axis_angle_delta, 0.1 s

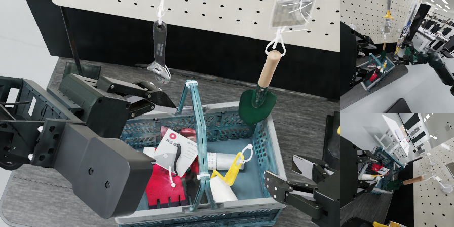R 483 -96 240, 50 74 -45, 69 -66 -31, 59. L 405 85 441, 42 -57 -71, -73 25 -64, 60. Camera 155 17 911, 51 10 -86, 19 -98 0

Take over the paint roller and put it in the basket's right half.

done
